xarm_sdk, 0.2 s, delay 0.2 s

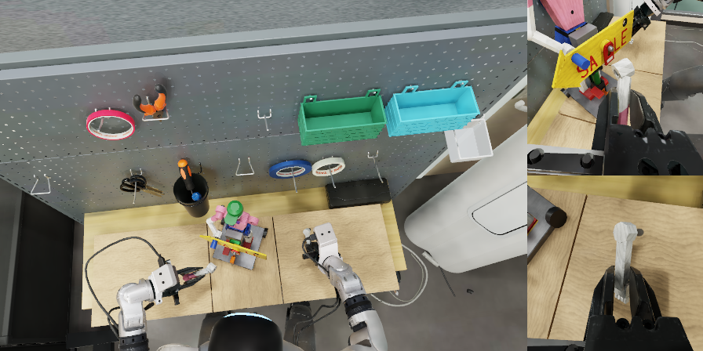R 317 -134 93, 54 38 -75, 37 -91 -19, 14. L 198 151 222, 43 -82 -39, -91 -39 -18, 15. Camera 75 -10 1257, 36 2 -93, 8 -100 1
right.set_servo_cartesian([316.8, -133.5, 92.6, -165.5, -39.2, 13.0])
right.set_gripper_position(146)
left.set_servo_cartesian([197.9, 151.4, 221.9, -155.4, -64.7, -89.4])
left.set_gripper_position(150)

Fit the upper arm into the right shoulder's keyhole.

right.set_servo_cartesian([295.6, -159.5, 90.8, -186.9, -32.3, 55.2])
right.set_gripper_position(0)
left.set_servo_cartesian([200.2, 88.1, 271.1, -131.0, -50.0, -138.6])
left.set_gripper_position(0)
